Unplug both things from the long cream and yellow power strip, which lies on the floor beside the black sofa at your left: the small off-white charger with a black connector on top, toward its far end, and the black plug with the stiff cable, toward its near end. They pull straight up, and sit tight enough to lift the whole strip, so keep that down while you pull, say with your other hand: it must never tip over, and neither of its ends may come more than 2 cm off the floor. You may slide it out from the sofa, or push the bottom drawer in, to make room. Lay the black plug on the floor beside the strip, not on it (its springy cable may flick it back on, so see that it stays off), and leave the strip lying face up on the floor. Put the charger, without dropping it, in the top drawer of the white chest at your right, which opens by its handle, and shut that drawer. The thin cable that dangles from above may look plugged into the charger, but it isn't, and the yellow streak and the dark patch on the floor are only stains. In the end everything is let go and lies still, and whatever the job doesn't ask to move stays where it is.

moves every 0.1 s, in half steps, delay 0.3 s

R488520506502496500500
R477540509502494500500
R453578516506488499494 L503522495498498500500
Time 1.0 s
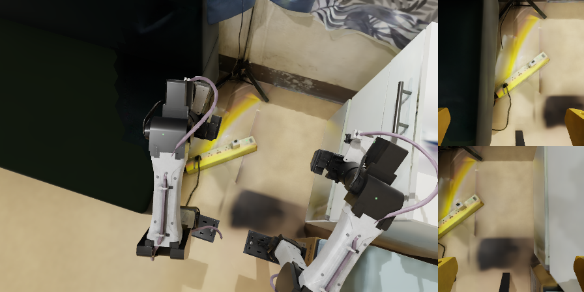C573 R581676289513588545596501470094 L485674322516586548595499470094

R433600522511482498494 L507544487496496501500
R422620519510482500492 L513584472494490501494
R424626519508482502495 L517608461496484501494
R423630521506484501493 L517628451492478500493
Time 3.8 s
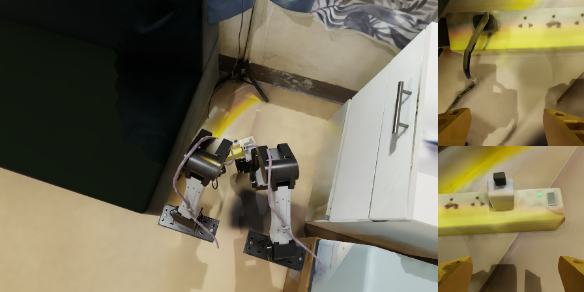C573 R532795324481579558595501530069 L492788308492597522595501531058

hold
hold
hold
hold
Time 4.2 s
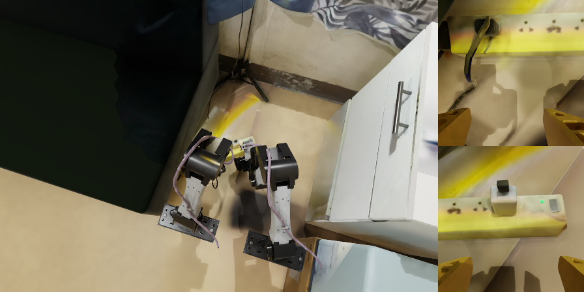C573 R531795325479579558595501532069 L491788309491597523595501532058

R487508511
R476516525
R463540547500500500494
R460558559498502500494
R472572561498506500493
R482574560498508500495
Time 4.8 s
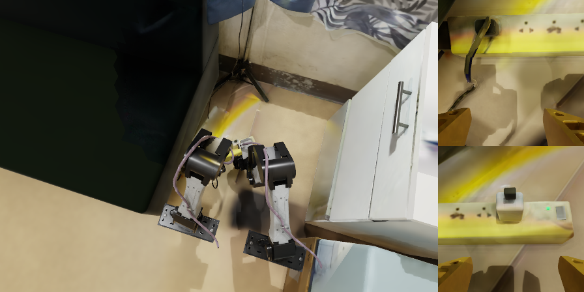C573 R527797328478578558594501535067 L491788309491597523595501532058

R495562548498510500500
R500548537498508500500
R500530525498508500500
R502522517498508498500
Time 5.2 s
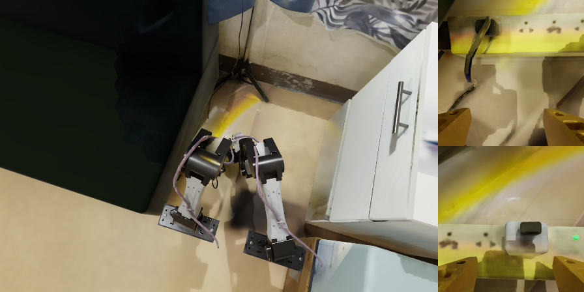C573 R521810340476578558593502537059 L491788309491597523595501532058

R505512507498508498500
R508508502498508498500
R508506500498508500463
R510506500498508500463
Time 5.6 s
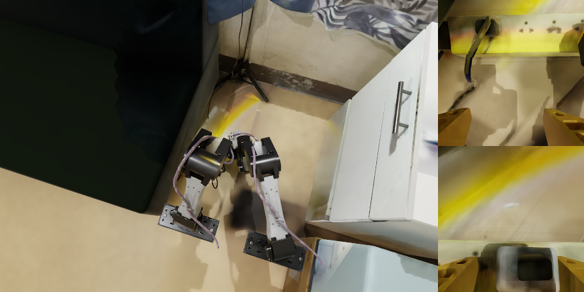C573 R520814343476578558593502536059 L491788309491597523595501532058

R505506497498506502482
R503506497498504502487
R503506497498504502487
R503506497498504502487
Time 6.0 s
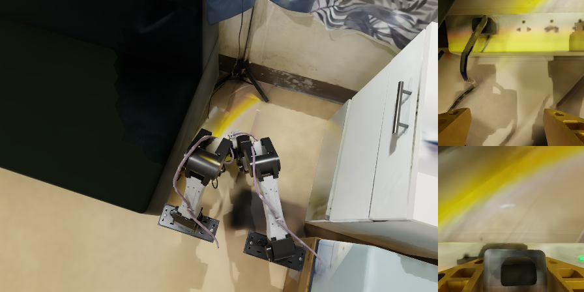C573 R520814344478578559594500534036 L491788309491597523595501532058

R515504489
R524504483
R546506468
R566506452
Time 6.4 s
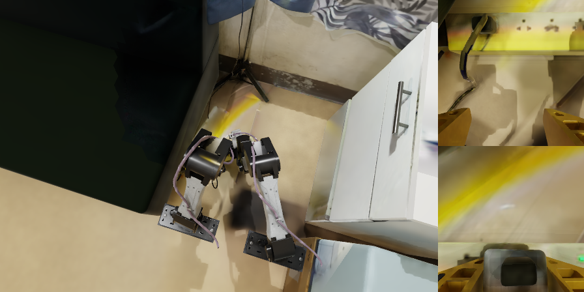C573 R520814344478578559594501534036 L491788309491597523595501532058

R566506452
R555506455495496497490
R533506462493494496490
R520504466493492496490
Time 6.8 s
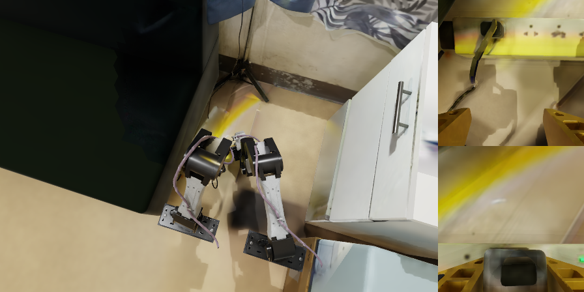C573 R526814342479576561595501531036 L491788309491597523595501532058

R513504468493494496490
R513504470493494496490
R513504472493494496490
R513504472493494496490
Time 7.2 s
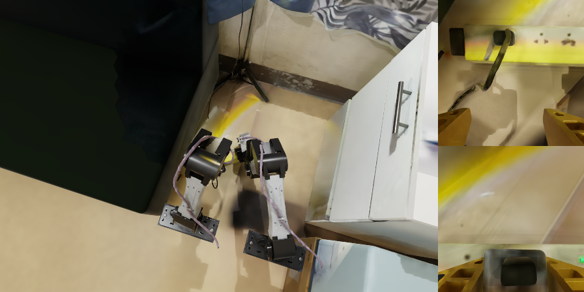C573 R529814340479576561595502531036 L491788309491597523595501532058

R509502479495494497490
R503500486
R497500493
R495500495
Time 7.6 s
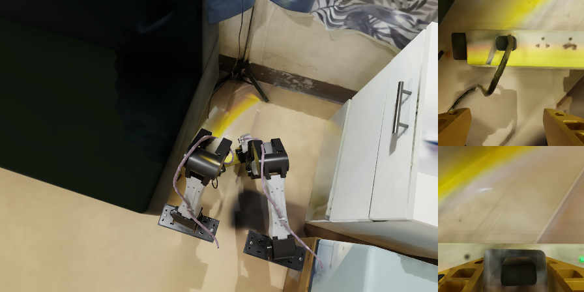C573 R531814338479577560595501532036 L491788309491597523595501532058

R497500497
R495500497
R494500499
R496500499
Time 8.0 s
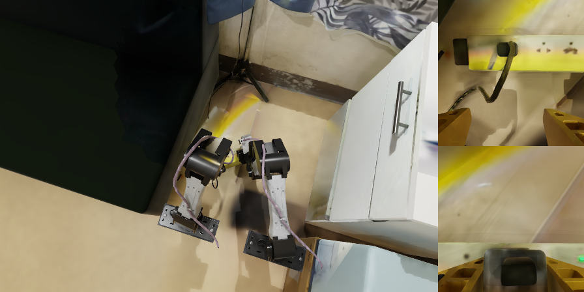C573 R532814338479578560594500533036 L491788309491597523595501532058

hold
R498500498 L493514513
R497502495 L488528526
R498506491498500498490 L479560538500502500500
R501510488497500495490 L473584545
R503514486497502493490 L478598534496508501495
R504518482496502491490 L485598521494508501495
R504518481496502491490 L493580515494508499500
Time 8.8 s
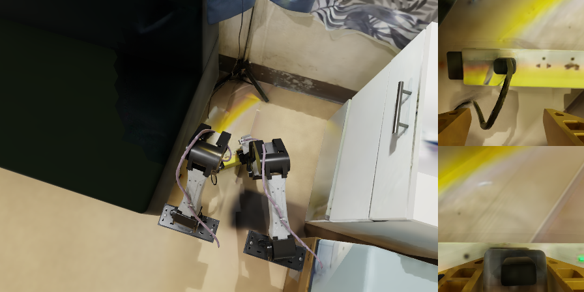C573 R532814337479578559594500533036 L489797316491596526594500535058

R504520481496502489490 L493562511496506499500
R504520481496502489490 L496540507
R504520481496502491490 L497526503
R504520481496502491490 L498514498
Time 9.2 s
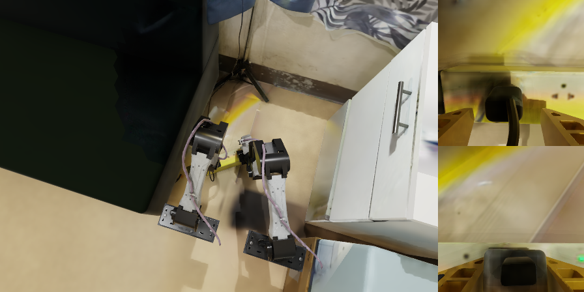C573 R532814337480578559594500533036 L487812320490597524594501533053

R504520481496502491490 L498506498
R504520481496502491490 L498504498498502498462
R504520481496502491490 L498502498498502498462
R504520482495502493490 L501502496497502497483
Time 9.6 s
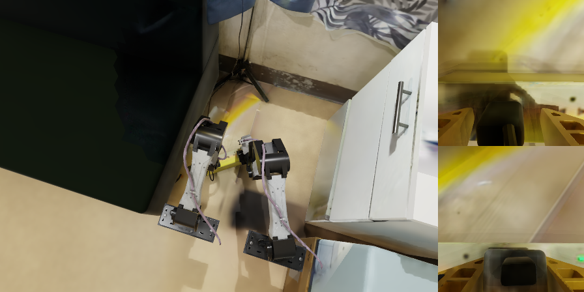C573 R532814337480578559594499533036 L487815321490597524595501532053

R502520482495500493490 L500502498497502497486
R502518482495500495490 L500502498499502496486
R502518482495500495490 L500502498499502496486
R502518482495500495490 L500496498
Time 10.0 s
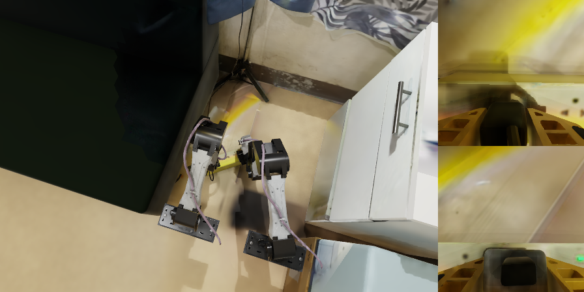C573 R532814337481578560595498533036 L486815321490596524595502532030

R502518482495500495490 L500488500
R502520482495500495490 L502482500
R502518482495500495490 L502474500
R502518482495500495490 L503470505
R502518482495500495490 L505464513
R504518484495502495490 L507464514
R504520484495502495490 L507466516
R502520484495502495490 L507468514
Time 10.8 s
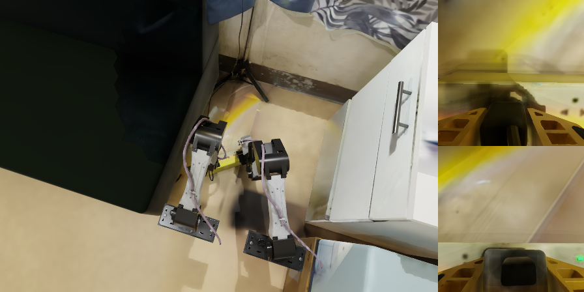C573 R532814337481578560594498533036 L486815320490597523595502532030

R502520484495502495490 L507470514
R502520484495500495490 L507470514
R502520484495500495490 L507470514
R501520486495500497490 L507474516
R502524484493500494490 L507480514
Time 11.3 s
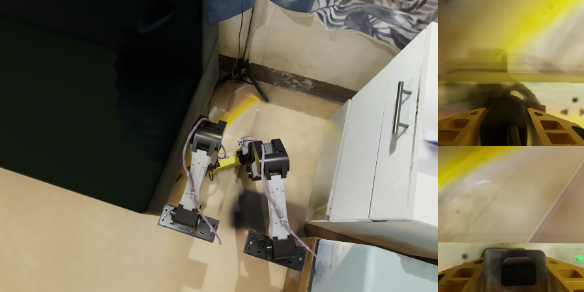C573 R532814337481578560594498533036 L486814320490597523595502532030

R502524484495502495490 L507488514
R503520488495502495490 L498506498
R503520488495500495490 L496514489
R503520488 L496514489
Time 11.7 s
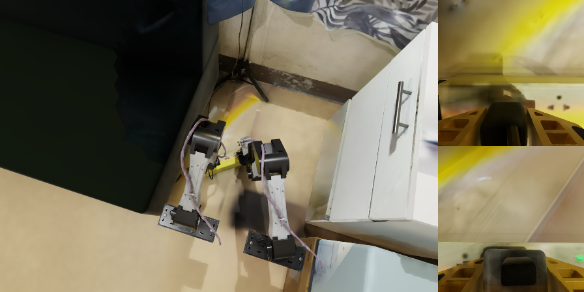C573 R532814336482578559594498533036 L487810322492597525595500531030

R503520486 L496512491
R503520486495500497490 L496512489
R503520488495502495490 L496512491
R503520488495502495490 L497508493
R503520486495502495490 L497506495
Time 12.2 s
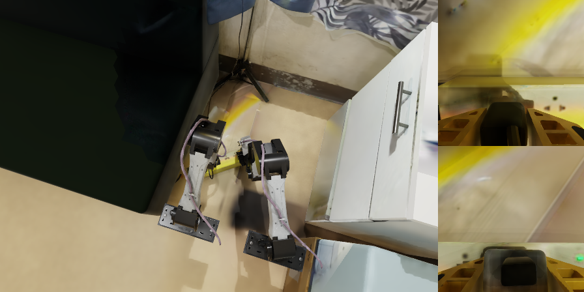C573 R532814336482578559594498533036 L487809322493597525595499531030

R503520486 L498502500
R501520488
R501520488
R501520488
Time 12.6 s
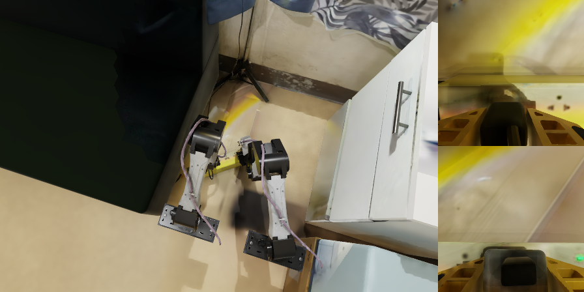C573 R532814336482578559594497533036 L487811321492597524595500531030

R501514494496500499490 L498494498
R498510500497500503490 L498486498
R499504504499500506490 L490474500
R498500510500500508490 L484462507
R512500511500508508490 L483460521
R524500510500514508490 L487466528
R553500510501530506490 L495476521504504499490
R582500511501546506490 L502478517504504499490
R608500512499562504490 L506478520506504499490
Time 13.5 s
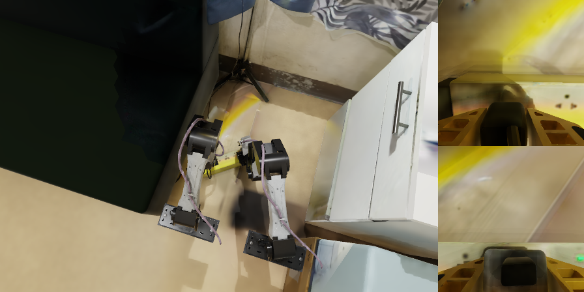C573 R532814336481578559594498533036 L484809321491597522594501533030

R632502516500574502490 L507478522507504497490
R648500518500584500490 L507490522507504497490
R656500517502588498490 L507502522507504497490
R638498515503580497490 L504532517504504499490
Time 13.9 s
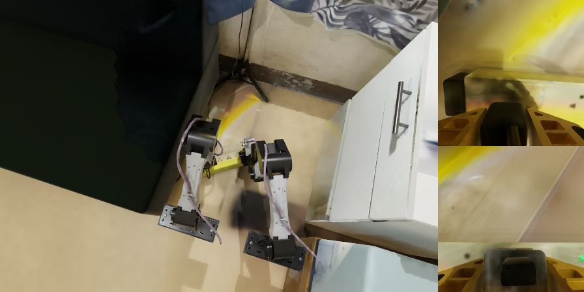C573 R536814335483578560597502525036 L483809320491597521594502533030

R618498515503570497490 L503562513
R590498512502554498490 L500582498
R573498513504544499490 L497584487
R567498513504538499490 L498570483
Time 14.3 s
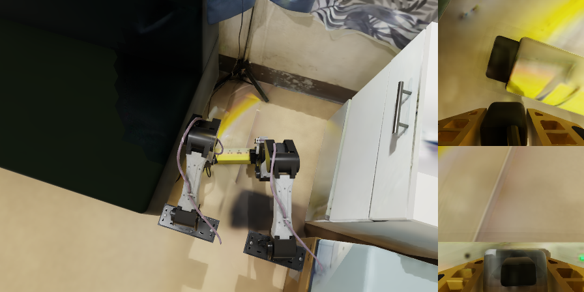C573 R551814336500579561600502498036 L484812324492597525595500532030

R563498512504536499490 L495558476
R500500500500500500490 L500500500500500500490
L500500500500500500490
L501490504
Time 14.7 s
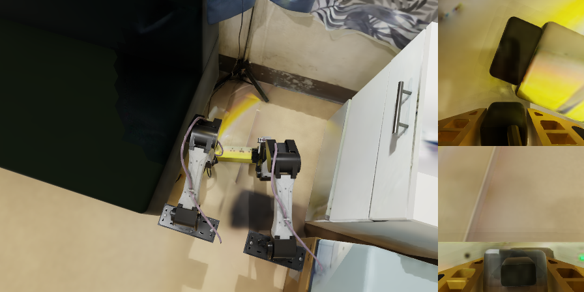C573 R552814336503579561600502494036 L485818326492596526595499532030

R507498506 L500492498
R507498506 L497490493
R507498506 L498486491498500500490
R515498506502506498490 L495480487496500501490
R521498507502510498490 L493476478494502501490
R539498509502520498490 L493478478
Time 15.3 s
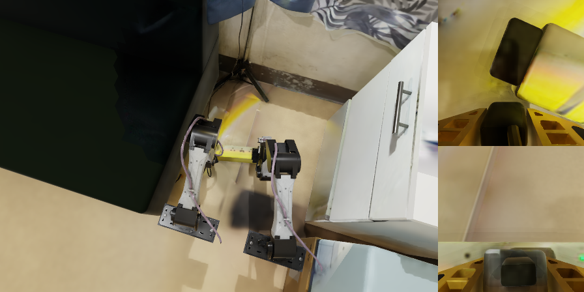C573 R552814336503579561600502493036 L485818327493596527595498532030

R555498511505528497490 L492482480
R560496514505532497490 L495488487
R567496513505534497490 L496490491
R564496515505534497490 L497500493
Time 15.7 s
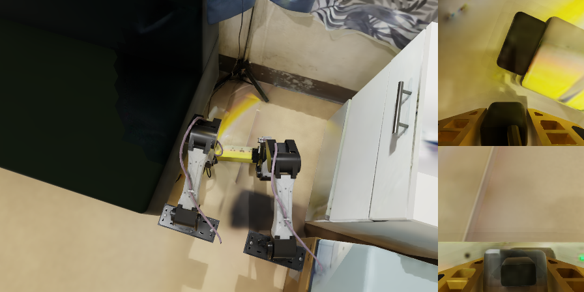C573 R552814336503579561600502493036 L484816325492596525595499532030

R560496516507532497490 L499508496
R554496514507530497490 L499526494
R550496514505530497490 L500542490
R551498512505530497490 L500548484494500501490
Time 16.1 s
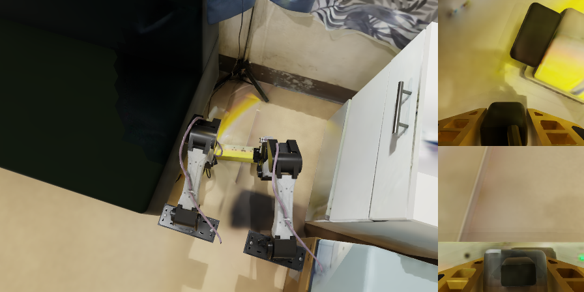C573 R554814336505579561600501490036 L484816324492597525595500531030

R552496514507530497490 L498542475491500502490
R547498511504526499490 L498528473491500502490
R531498509504518499490 L497520470491500502490
R508498508504508499490 L497516470493500503490
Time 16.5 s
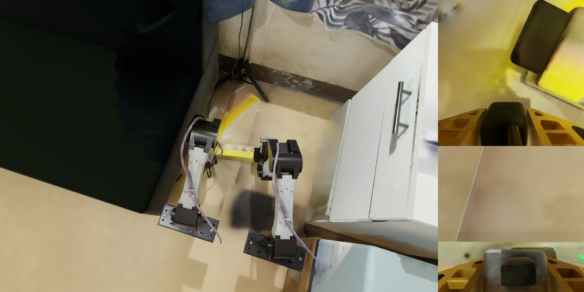C573 R557814337508579561599501486036 L484820326493596526595499531030

R494498507 L495516470493500503490
R490498506 L495516470491500502490
R489498504 L495516470491500502490
R491498504 L496514474494500501490
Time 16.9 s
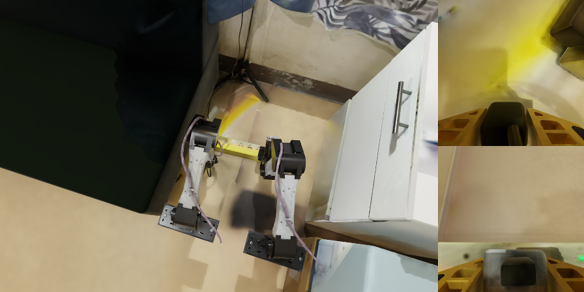C573 R562814337515578560597500477036 L485821327493596527595498531030

R489498504 L496508481
R489498504 L497504485
R493498503 L498502489
R495498503 L499500494
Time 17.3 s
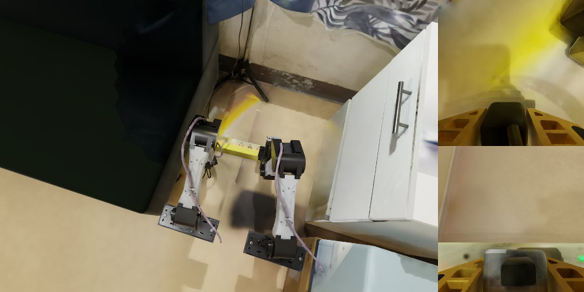C573 R562814337515578561597500476036 L484822324492597525595500531030

R495498503
R495498503
R495498503
R495498503 L501500504
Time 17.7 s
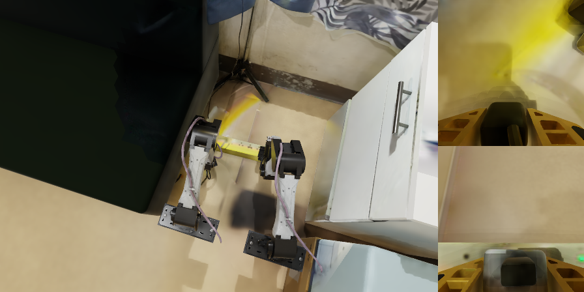C573 R562814337515578561597500476036 L484823323492597523595500531030

R495498503
R495500503
R495498503
R495498503
R495498503
R496498501
R496498501 L502504502
L501508504
L501516504
L501522504
L501520504
L502516502
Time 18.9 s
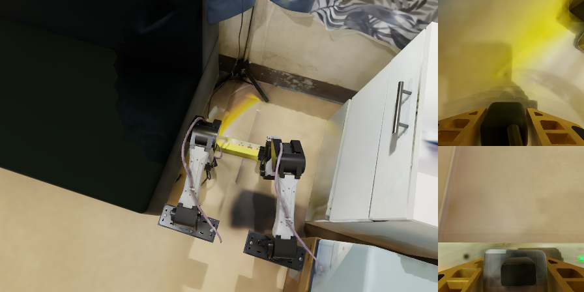C573 R562814337515578561597500476036 L484824323492597523595500531030

L501508504
L501504504
L499502504502500500523
L500500502500500500523
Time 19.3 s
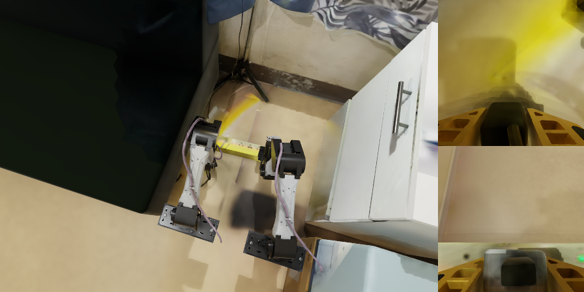C573 R562814337515578561597500476036 L484827323492597523595500531030

L499500504500500500515
L501494513
L504494511
L502494509
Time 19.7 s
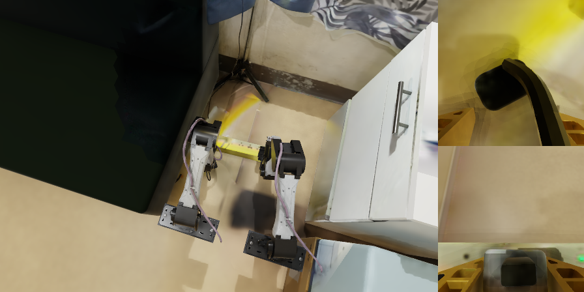C573 R562814337515578561597500476036 L484828322492597522595501531052

L502486509
L502480509
L503466513
L504454517
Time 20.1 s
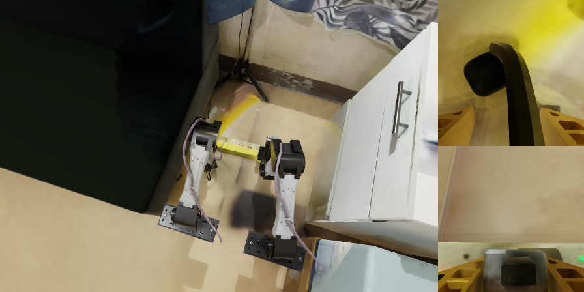C573 R562814337515578561597500476036 L484828322492597522595501531052

L505418524508500500500
L506388526508500500500
L523372536509508498500
L540374548511516498500
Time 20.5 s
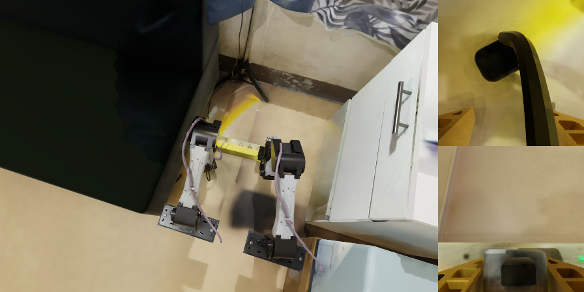C573 R562814337515578561597500476036 L483824320492598520595502531052

L582418562509534498486
L613460571509552498487
L634492580507562497484
L638504579505566497489
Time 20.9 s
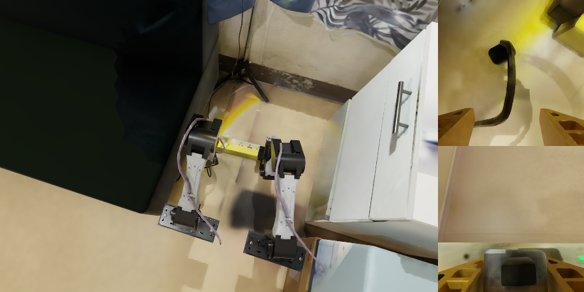C573 R562814337515578561597500476036 L488805323492598520597502525045

L636516570502566498485
L632524561498568498489
L606540547498558498491
L584552538500546498500
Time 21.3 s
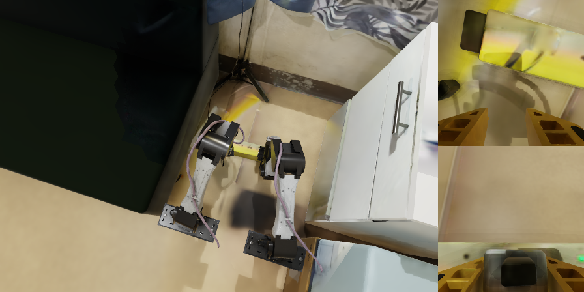C573 R562814337515578561597500477036 L507804335500597524600501497027

L544556514498530500500
L518552500498518502500
L507544495498510502500
L508538502500506500500
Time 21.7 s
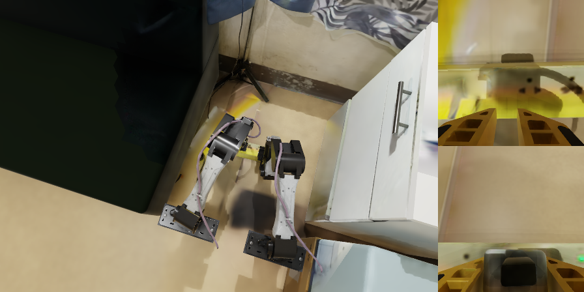C573 R562814337515578561597500477036 L524811344506597523595501469015

L508532502498504500500
L505530497496504501500
L505522497
L502522492
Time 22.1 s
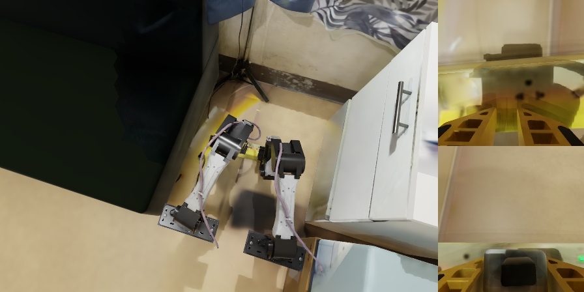C573 R562814337515578561597500477036 L523817342505598520594502467015

R502494509502502500490 L501522488
R503488515504502501490 L501522488
R503480523508502500490 L501522488
R505472534511502498490 L501522488
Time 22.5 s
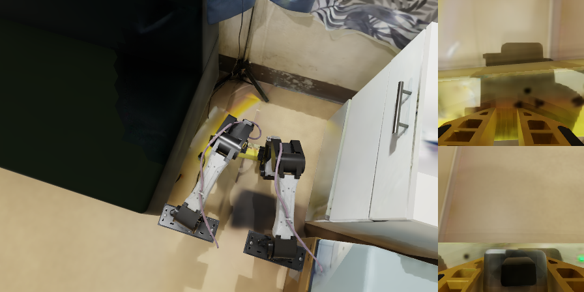C573 R562814337515578561597500477036 L524818343505598520594502467015

R505464540515502499490 L499520487
R506458546519502498490 L497522485
R506458545517502498490 L499520485
R507460543516502500490 L497522485
R507460543516502500490 L497522485
R505462542516502500490 L498522483
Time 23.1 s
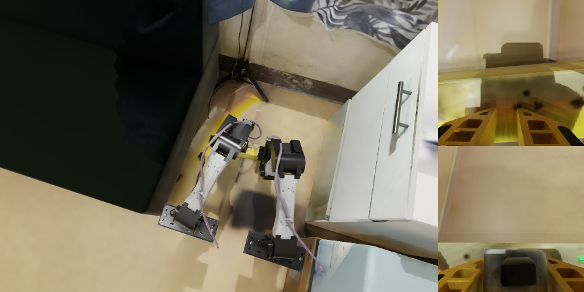C573 R562814338515578561597500477036 L524818344506598520594502466015

R505462542516502500490 L498522483
R505462542516502500490 L498522483
R505464540515504499490 L498522483
R506466536512504501490 L496522481494504501500
R505480522506504501490 L496522481494504501500
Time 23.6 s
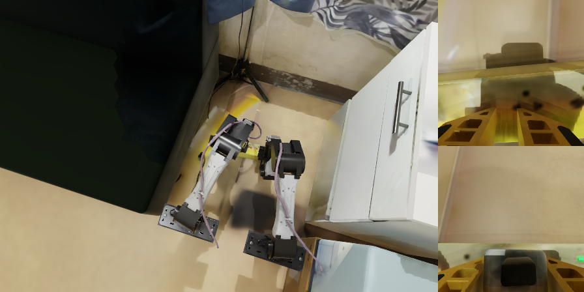C573 R562813338515577562597499478036 L524818344506598521594502466015

R505506497 L496522481494504501500
R504520484494504501490 L496520481494502501500
R504520484494504501490 L496522481494502501500
R504518484494502501490 L496522481494502501500
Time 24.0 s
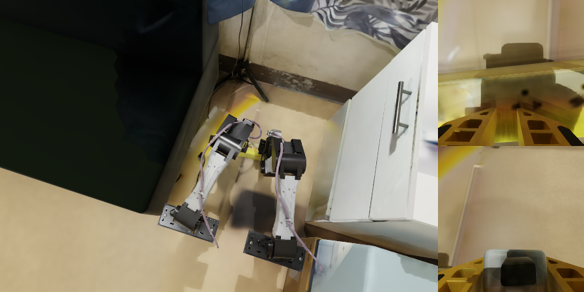C573 R562807345515571569597501478036 L524818344505598521594502466015

R503516486 L496522481494502501500
R503516488 L496522481494502501500
R503514488 L496522481494502501500
R502514490 L496522481494502501500
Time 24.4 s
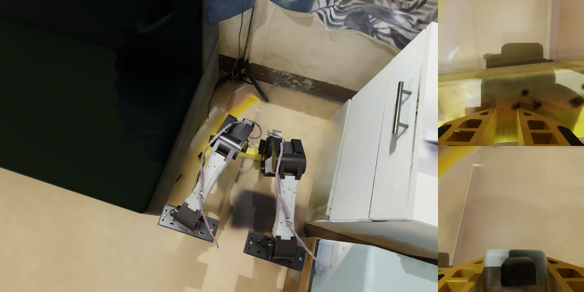C573 R562807345515571569597502477036 L524818344505598521594502466015

R500512490 L496522481494502501500
R500510492 L496520481494502501500
R499506494 L496522481494502501500
R501504496 L496522481494502501500
L496522481494502501500
L496522481494502501500
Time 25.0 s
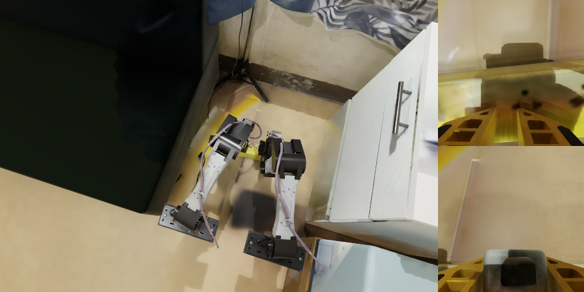C573 R562808344515572568597502477036 L524818344505598521594502466015

L496522481494502501500
L496522481494502501500
R497478493 L496522481494502501500
R495456487 L496522481494502501500
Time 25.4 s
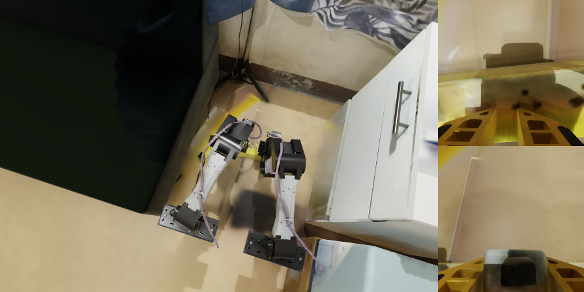C573 R562809343515573567597502477036 L524818344505598521594502466015

R493406470 L496498481494502501500
R493350476 L496476481494502501500
R497310487513496497490 L501426478495502495500
R500304484515494497490 L511374480494502488500
R502318466511492498490 L537330498500498471506
R502328455507490497490 L562308514506494454506
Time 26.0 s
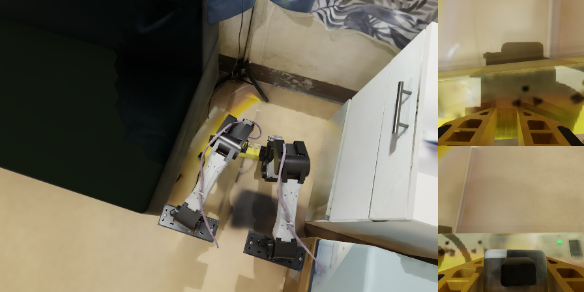C573 R561798335514576563597501477036 L523817341504598518594502466015

R506328456509488498490 L566312501502492445508
R510326457511488496490 L558326478495492443505
R510326457513488497490 L553332467488490444507
R506330454513488497490 L552330469489488442506
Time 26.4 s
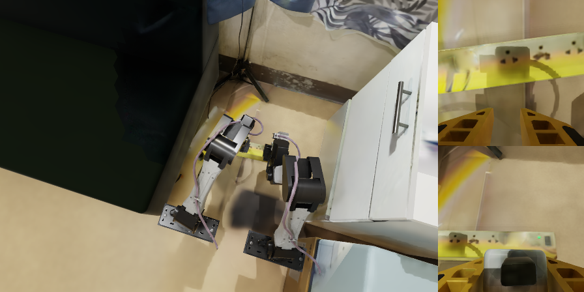C573 R561771328512576564598501480036 L526795338515598515593491466022

R511334453513492497490 L556324472489488440508
R513336454513494497490 L554322469489488440505
R521328462517498496490 L551324465487490440507
R526310475524502495490 L550324462485490441505
